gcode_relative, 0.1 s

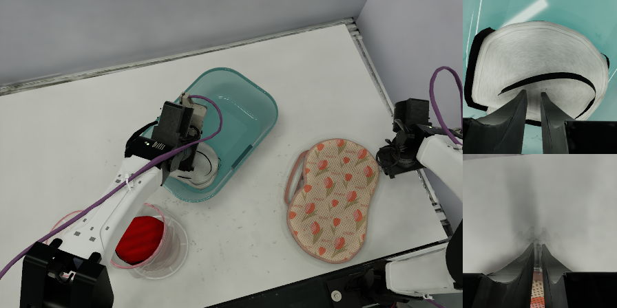R 262 -463 25, -3 -45 -89, -100 6 0, 9. L 408 47 51, 38 -23 -90, -54 -84 -1, 17. Camera 141 -3 792, 32 -8 -94, -25 -97 0

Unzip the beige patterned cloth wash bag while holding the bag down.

T1 G91 G1 X0.0 Y0.0 Z0.0 A0.0 B0.0 C0.0 S0.0
T2 G91 G1 X0.4 Y-0.2 Z1.2 A0.0 B0.0 C0.0 S0.0
